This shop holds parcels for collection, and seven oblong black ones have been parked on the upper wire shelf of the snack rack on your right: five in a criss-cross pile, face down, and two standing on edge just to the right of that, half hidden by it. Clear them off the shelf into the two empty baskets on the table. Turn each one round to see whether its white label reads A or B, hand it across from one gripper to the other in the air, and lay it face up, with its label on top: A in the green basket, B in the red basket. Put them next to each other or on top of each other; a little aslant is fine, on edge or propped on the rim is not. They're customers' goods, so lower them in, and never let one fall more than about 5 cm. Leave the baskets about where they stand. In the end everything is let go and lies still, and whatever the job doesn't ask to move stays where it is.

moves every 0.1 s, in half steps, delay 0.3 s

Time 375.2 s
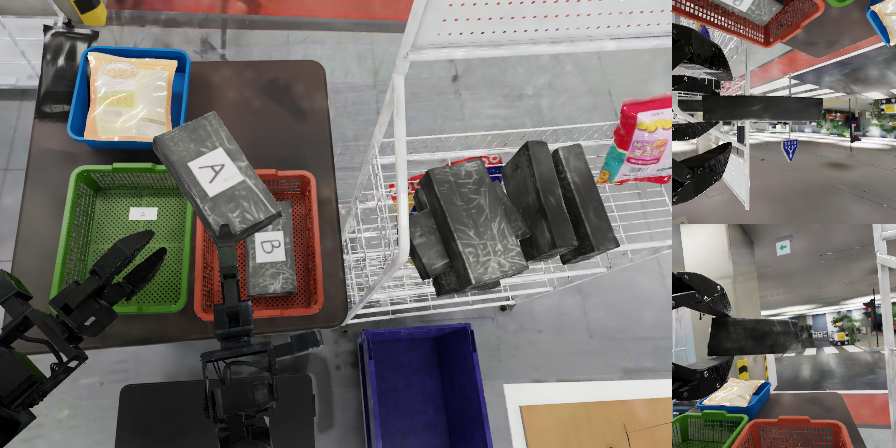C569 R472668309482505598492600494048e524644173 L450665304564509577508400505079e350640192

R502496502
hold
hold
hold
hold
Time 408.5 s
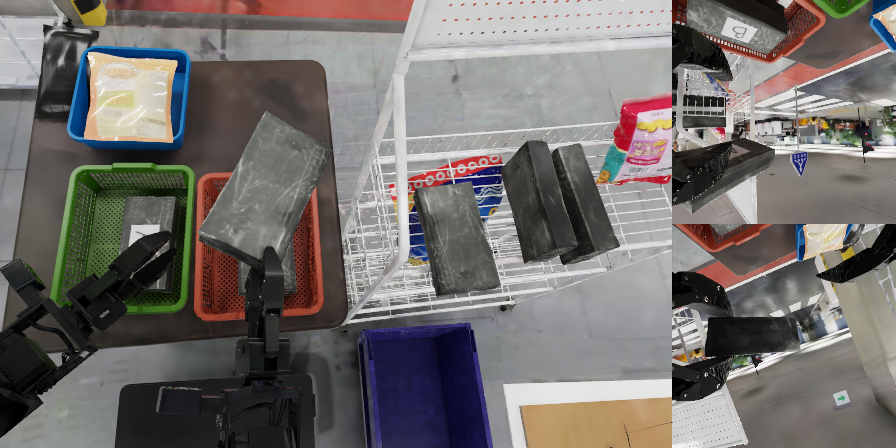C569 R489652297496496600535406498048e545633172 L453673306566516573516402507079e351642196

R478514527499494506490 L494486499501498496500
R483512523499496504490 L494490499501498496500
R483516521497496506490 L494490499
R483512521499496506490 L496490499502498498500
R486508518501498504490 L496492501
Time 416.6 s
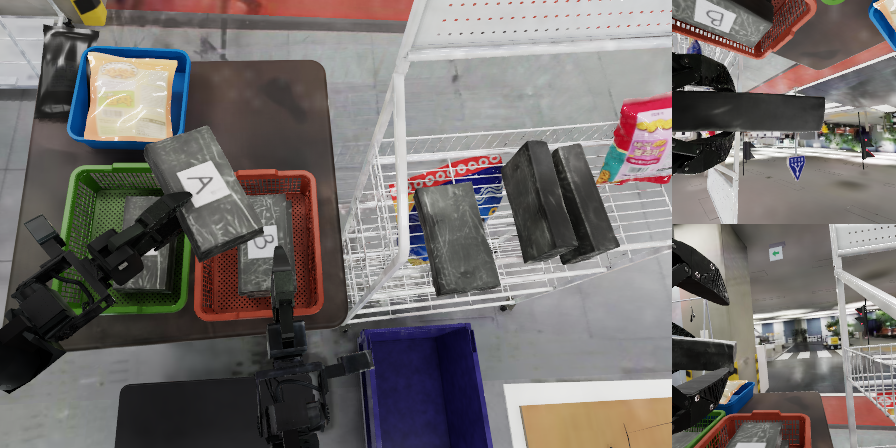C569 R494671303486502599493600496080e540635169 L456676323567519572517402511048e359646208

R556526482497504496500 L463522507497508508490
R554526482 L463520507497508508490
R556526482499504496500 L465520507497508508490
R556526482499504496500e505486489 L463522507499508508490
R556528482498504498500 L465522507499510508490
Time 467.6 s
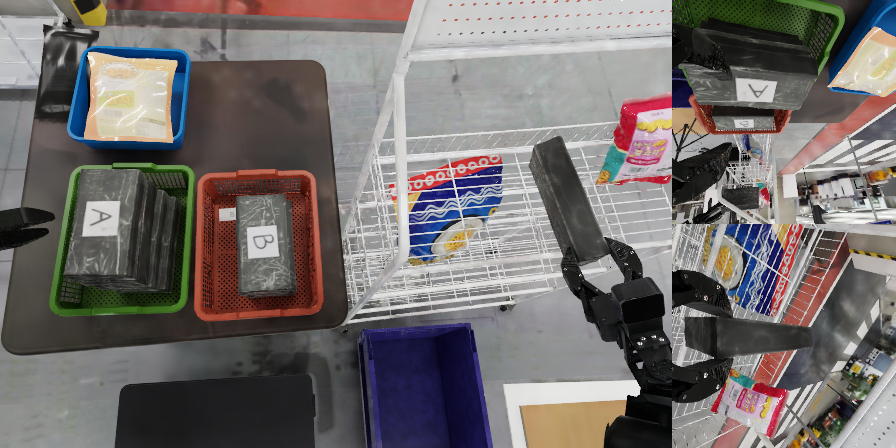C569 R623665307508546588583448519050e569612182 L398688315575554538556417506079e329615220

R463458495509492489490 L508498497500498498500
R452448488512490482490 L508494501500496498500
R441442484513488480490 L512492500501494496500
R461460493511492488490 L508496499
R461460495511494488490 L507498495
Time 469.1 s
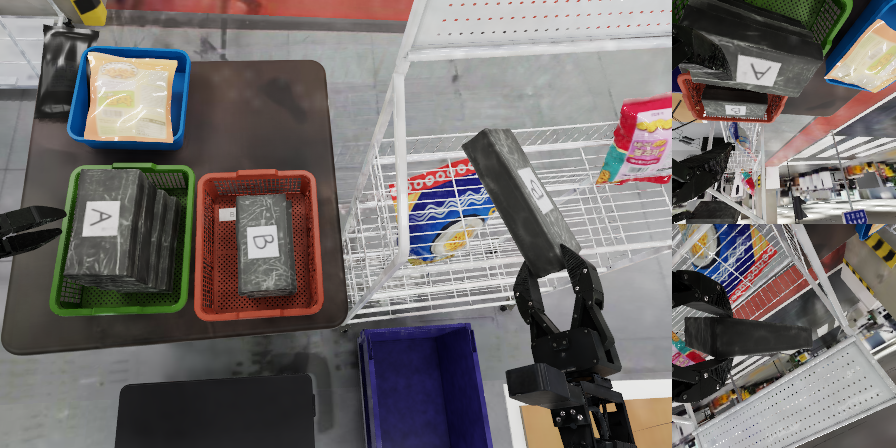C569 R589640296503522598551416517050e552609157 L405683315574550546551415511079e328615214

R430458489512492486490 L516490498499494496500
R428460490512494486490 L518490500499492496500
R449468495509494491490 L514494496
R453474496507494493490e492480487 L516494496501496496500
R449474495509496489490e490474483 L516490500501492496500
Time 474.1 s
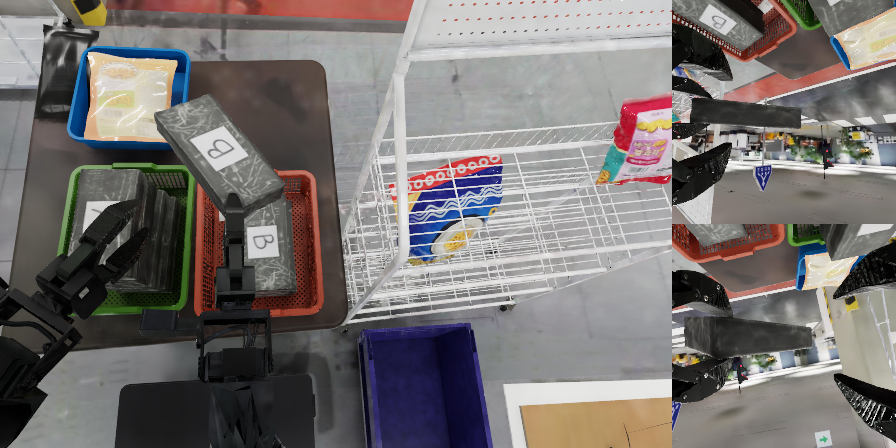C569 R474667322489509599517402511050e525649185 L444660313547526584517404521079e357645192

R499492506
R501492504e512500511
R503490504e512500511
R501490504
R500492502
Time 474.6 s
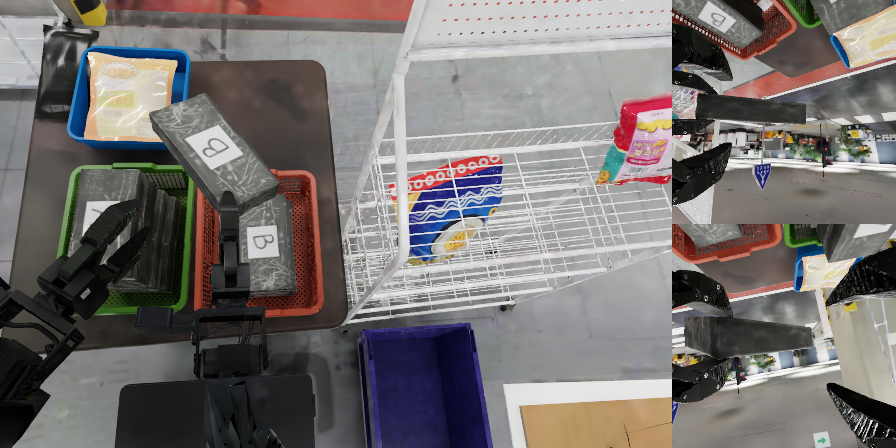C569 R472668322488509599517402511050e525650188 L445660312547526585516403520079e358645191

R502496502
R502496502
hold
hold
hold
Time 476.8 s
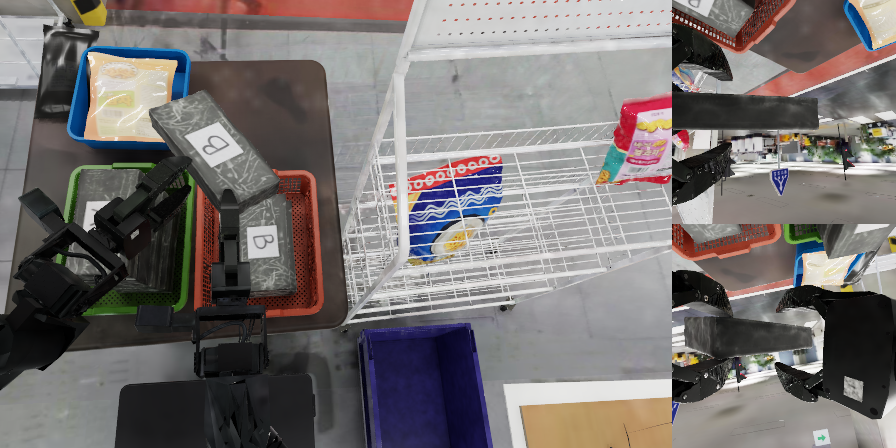C569 R472666323488508599517402510050e526650189 L458665333555527579523404517079e367649214

L510502511
L510502511
L509502509
L506500503502502500460
L502500502502502500460
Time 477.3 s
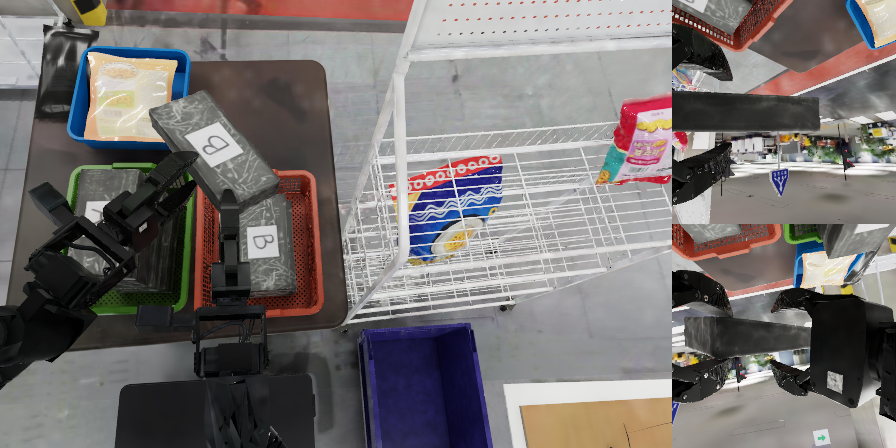C569 R472666323488508599517402510050e526650189 L461666336555528579523404517079e370650216

L500500500500500500460
L500500500500500500460
L500500500500500500460
L500500500500500500460
L500498500500500500460
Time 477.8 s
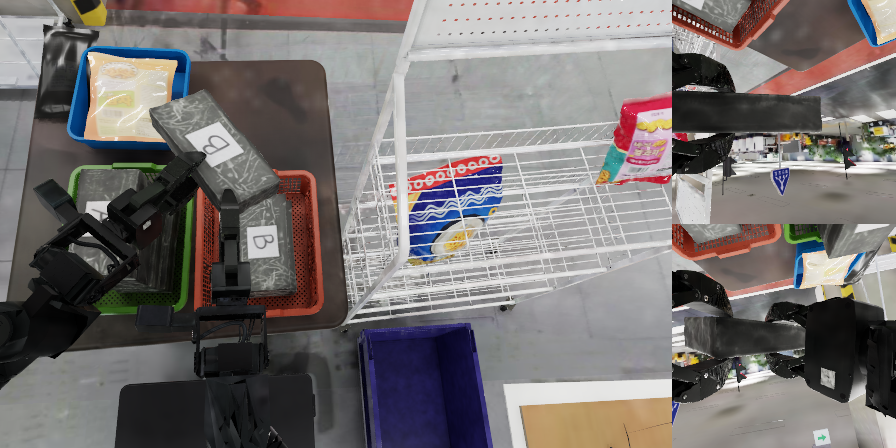C569 R472666323488508599517402510050e526650189 L462667337556527579523404516048e371650218

hold
R500500498500498500531
R500500498500498500531
R512502482500500500528
R525506464498500500515
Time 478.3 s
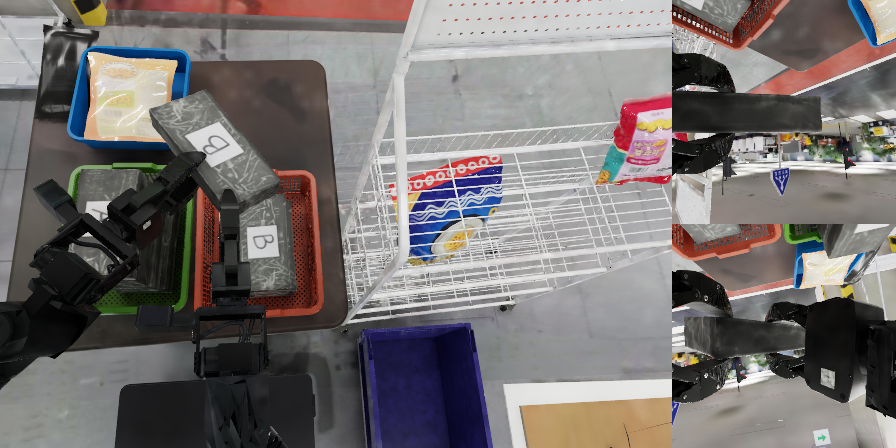C569 R472666323488508599517402510050e527650189 L462667337556527579523404516048e371650218

R530508455498500500505e540476468
R530504455
R528506454 L511516490496510503490
R530506453 L520534481493518507490
R534504457 L518546481491522511490
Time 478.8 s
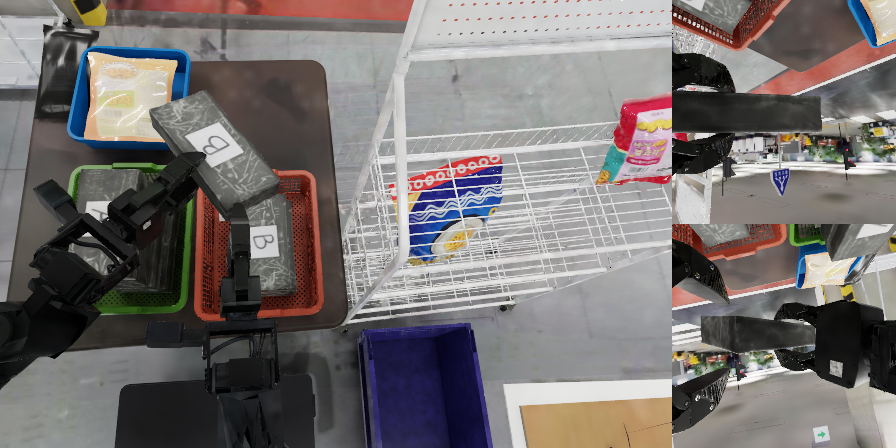C569 R476666317488507599517402509080e532646184 L462667337556527578524404517048e370650218

R537502461 L518548483493522511490
R542500466 L516546486493522511490
R544498470 L518548483493522511490
R547496475 L516546486495520511490
R548496479 L518548483495520511490
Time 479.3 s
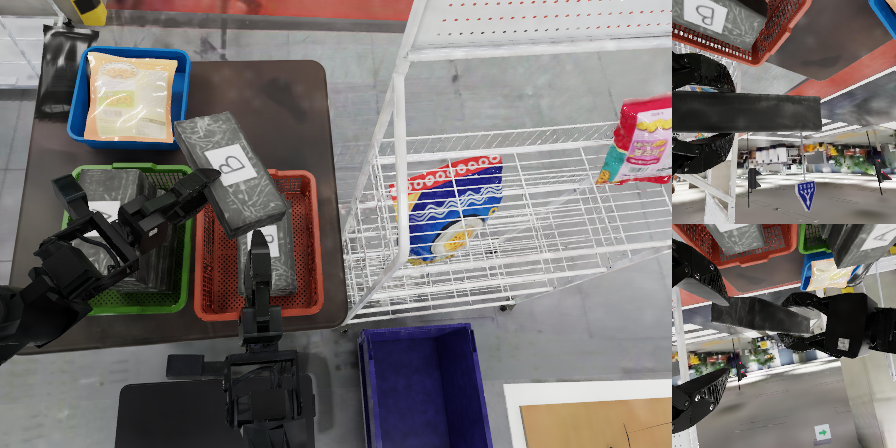C569 R485666306488507599517402509080e541638176 L467676332566535566533407517048e367647222

R550492483 L518550483495520511490
R550492485 L516548486495518511490
R551492487 L514548488495518511490
R551492487 L518546487495518509490
R551492487 L517548490497516508490
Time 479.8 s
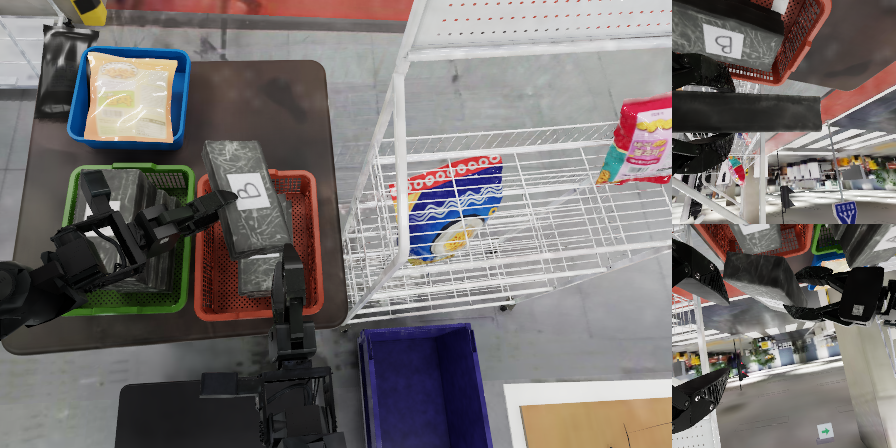C569 R496664302488508599518402510080e550629173 L472687327573544552543411514048e366645229

R550492485 L516548488497516508490
R531496490 L509530493499510504490
R510502497 L506526497499506504490
L509530495499508506490
L511532490499510504490
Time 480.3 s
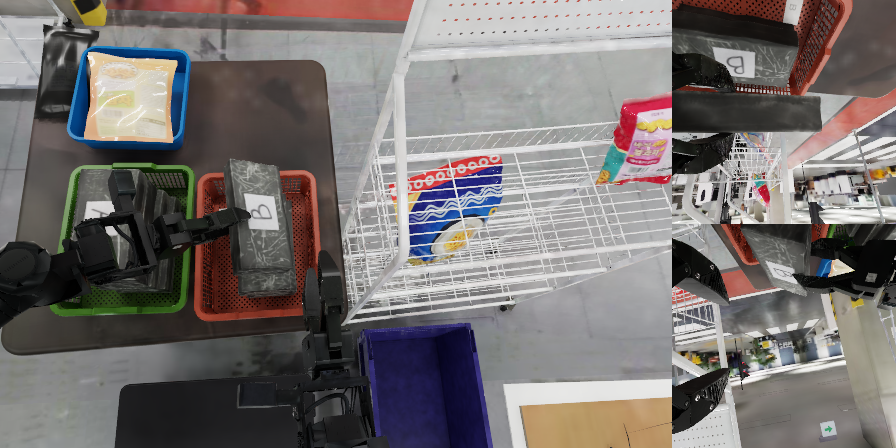C569 R509661298488508599517402510080e559618171 L476700323577552538553416509048e369642238

L506516497498506502490
L502516500498504502490
L506516497498504502490
L505518495
L505514495500504502490
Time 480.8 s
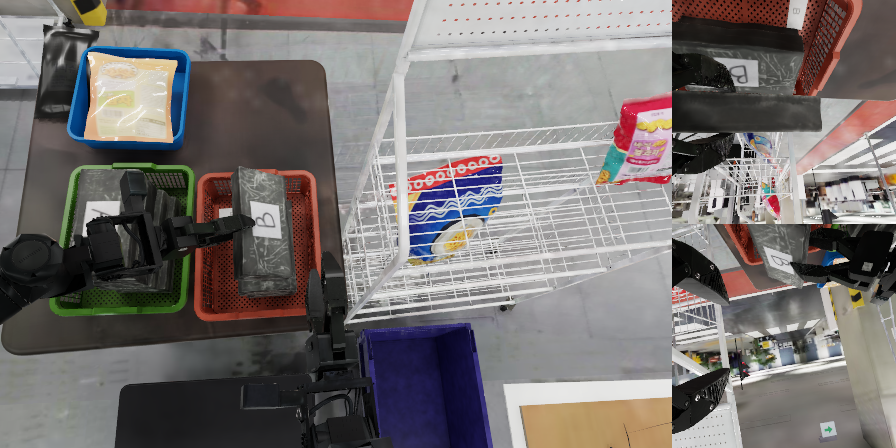C569 R510661298488508599517402510080e560617170 L478706322577555533556417507048e372641241

L505514495
L504514497498504502490
L504514497
L502506500
hold
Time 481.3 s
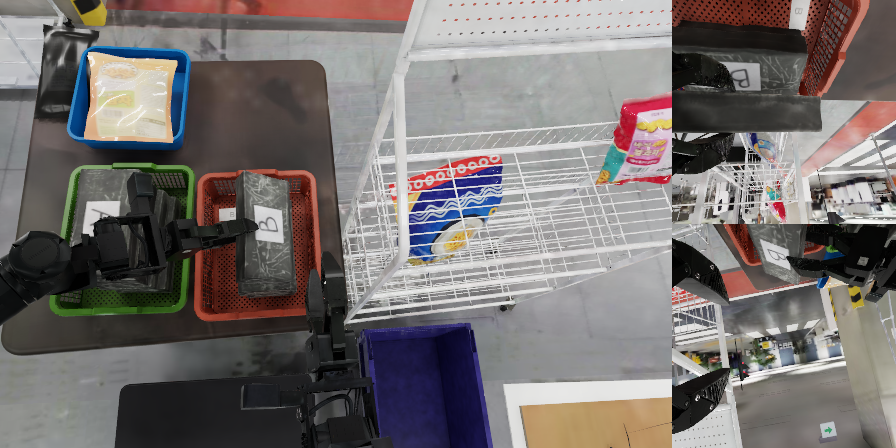C569 R510662298488508599517402510080e560617170 L479710321577556530558418506048e374641243

hold
hold
L500502500500502500526
L500502500500502500526
L492506499500500502523
L485512496500500502511
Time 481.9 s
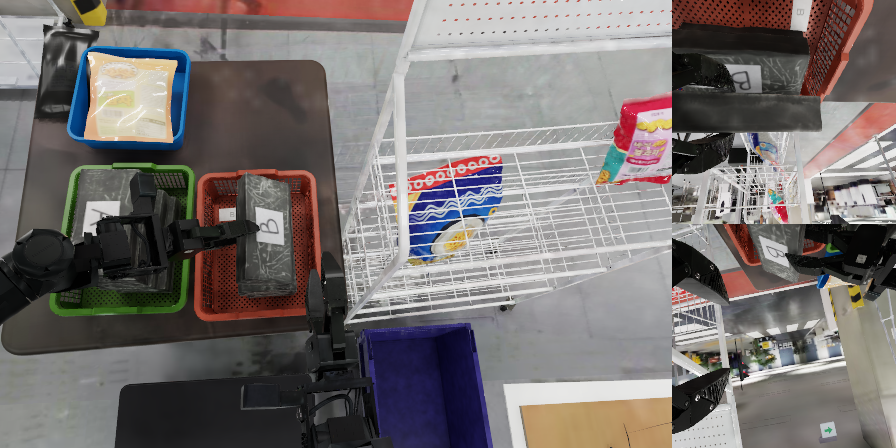C569 R510662298488508599517402510080e560617170 L479711320577557529558419505049e375640244

L475516493
L469516492
L462504489
L462488485
L464472487
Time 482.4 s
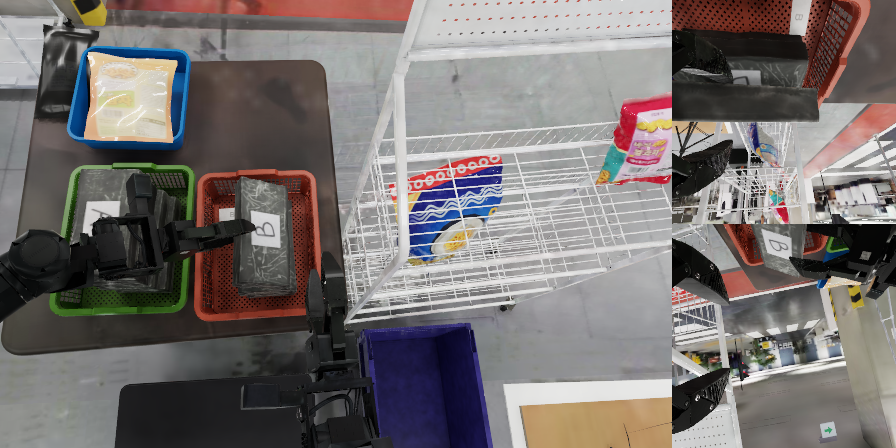C569 R510662298488508599517402510080e560617170 L476712320577557529558419505073e373640243

L466466489
L475460491
L479456493
L472452490500500498506
L462454487500500500506
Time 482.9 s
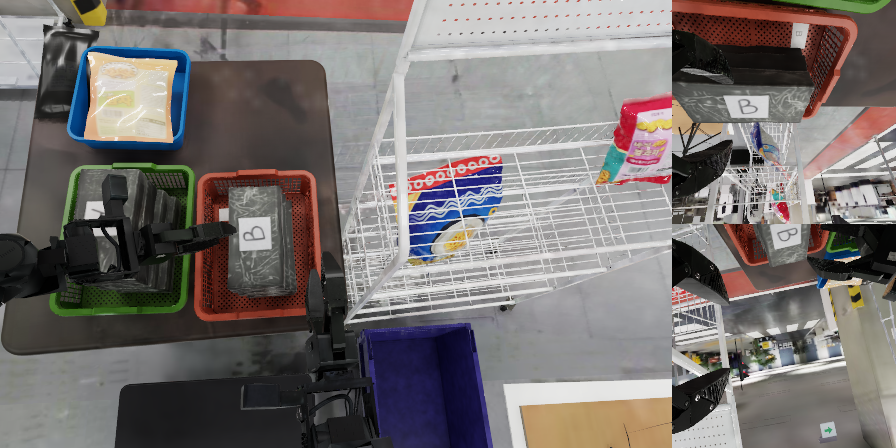C569 R510662298488508599517402510080e560617170 L469708317577557529559419505073e365639240

L464438489500500500505
L475418491
L488410498
L494416501
L498424502
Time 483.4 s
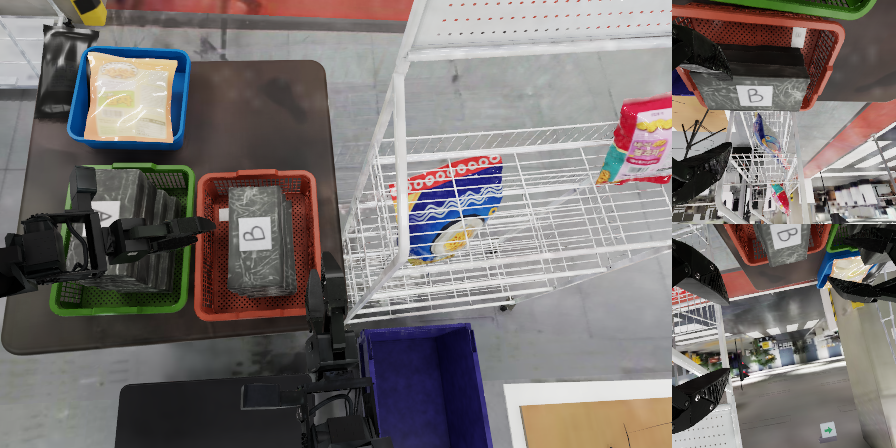C569 R510662298488508599517402510080e560617170 L461693314577557528558419505078e355636235

L497430505
L497460505
L499484504e504504497
Le506506497
hold
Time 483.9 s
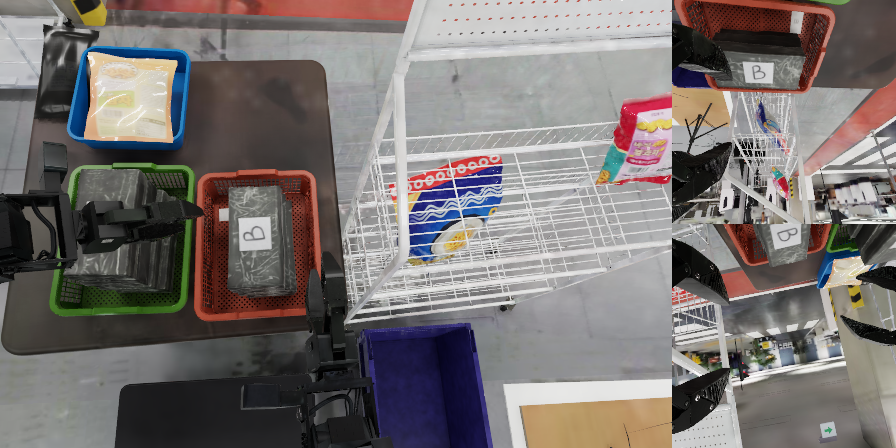C569 R510662298488508599517402510080e560617170 L460674314577557528558419505079e350633235

L498504500
hold
hold
hold
hold
hold
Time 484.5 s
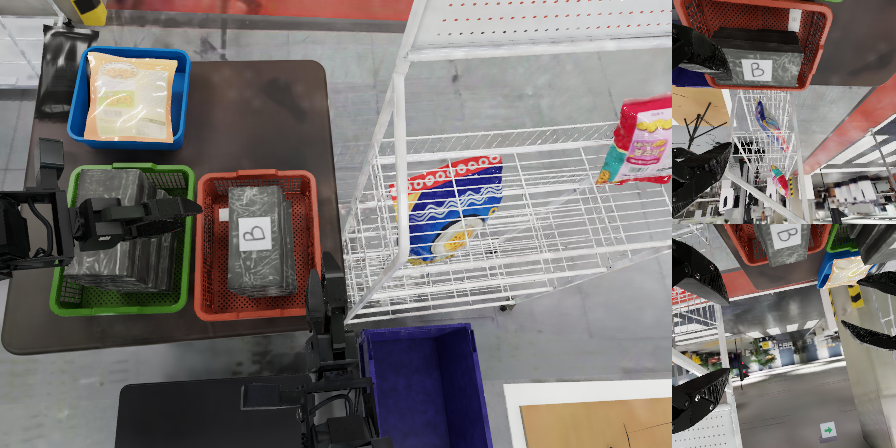C569 R510662298488508599517402510080e560617170 L460673314577557528558419505079e350633235

hold
hold
hold
hold
hold
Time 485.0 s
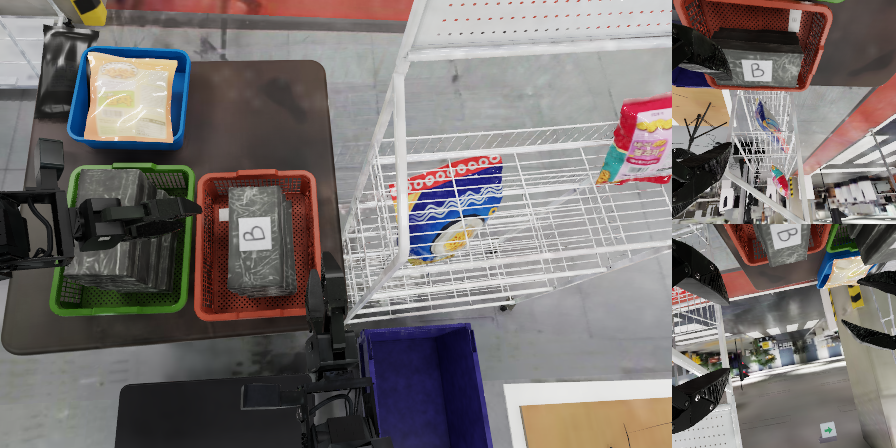C569 R510662298488508599517402510080e560617170 L460673314577557528558419505079e350633235

hold
hold
hold
hold
hold
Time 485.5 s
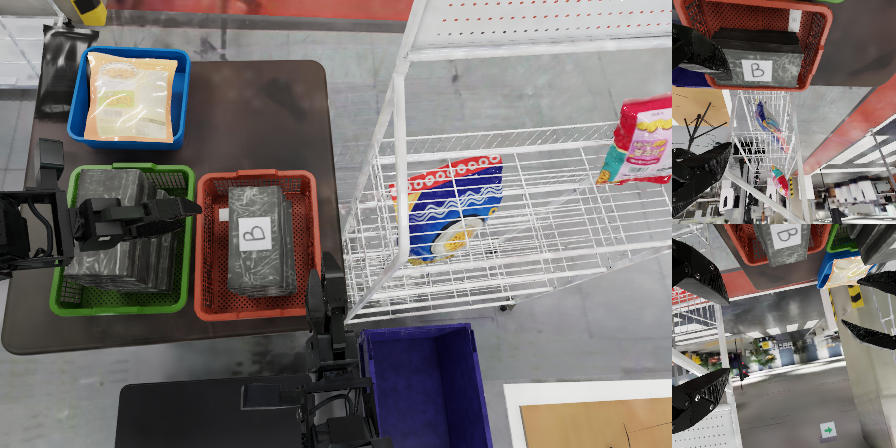C569 R510662298488508599517402510080e560617170 L460673314577557528558419505079e350633235

hold
hold
hold
hold
hold
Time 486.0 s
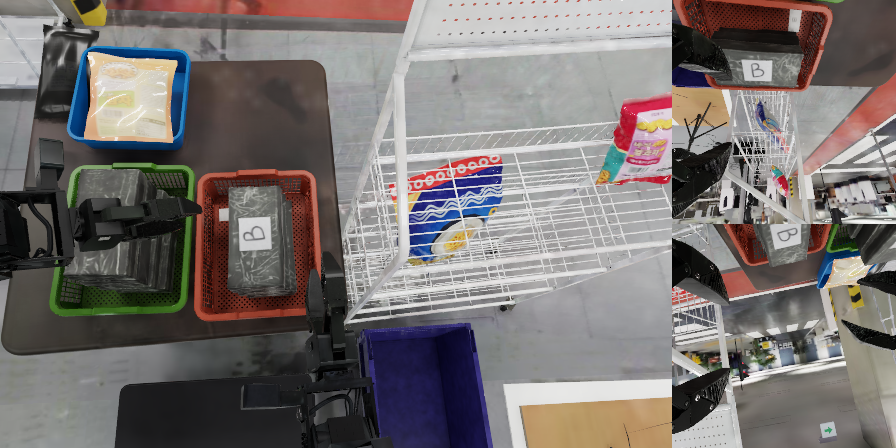C569 R510662298488508599517402510080e560617170 L460673314577557528558419505079e350633235

done
